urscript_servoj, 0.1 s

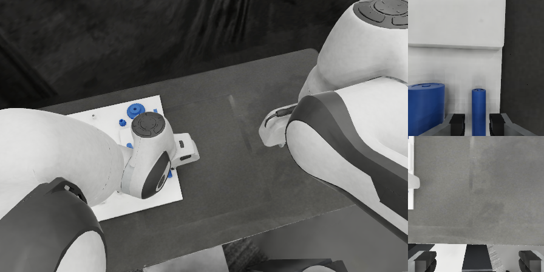R joints 1 -37 -1 -158 -1 119 46, 325 -249 316, -4 -1 -100, -1 -100 1, 78. L joints -14 28 -8 -137 15 164 9, 443 44 35, 0 0 -100, 0 -100 0, 22. Camera 167 8 790, 41 -12 -90, -30 -95 -1
servoj([0.0122, -0.6518, -0.0088, -2.7630, -0.0143, 2.0742, 0.8031]) # right
rq_move(1) # right
servoj([-0.2465, 0.4953, -0.1456, -2.3851, 0.2589, 2.8687, 0.1625]) # left
rq_move(182) # left

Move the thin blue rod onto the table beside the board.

servoj([-0.2603, 0.5359, -0.1301, -2.3674, 0.2678, 2.8941, 0.1521]) # left
rq_move(177) # left
